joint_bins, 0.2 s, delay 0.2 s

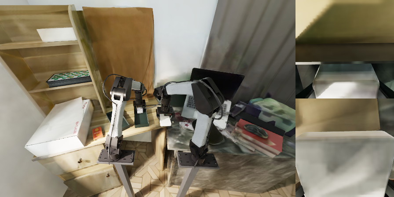R joints 36 95 68 -64 0 31, 229 -61 89, -1 -1 -100, 9 -100 1, 72. L joints -13 125 93 -57 0 -24, 401 138 17, 1 0 -100, 19 -98 0, 49. Camera -323 7 652, 82 7 -57, 6 -100 -3

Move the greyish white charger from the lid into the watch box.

127 127 127 129 127 127 170 128 128 130 126 129 129 157
